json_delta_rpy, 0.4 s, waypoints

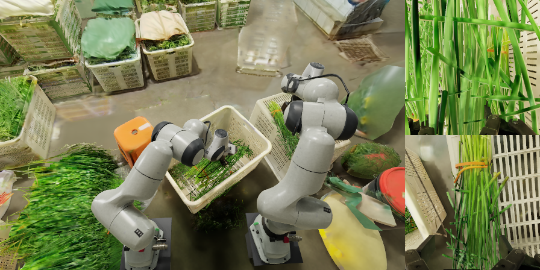R 627 -557 141, 0 1 -100, 18 -98 -1, 88. L 446 -123 -141, -3 -6 -100, -83 -55 6, 54. Camera -186 37 1144, 56 -3 -83, -6 -100 0

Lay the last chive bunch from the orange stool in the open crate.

{"right": {"position": {"x": -0.4, "y": -0.6, "z": -0.2}, "rotation": {"roll": -0.2, "pitch": 0.2, "yaw": 0.3}}, "left": {"position": {"x": 2.8, "y": -11.4, "z": -129.9}, "rotation": {"roll": -2.8, "pitch": 1.3, "yaw": -0.8}, "grip": 0.16}}
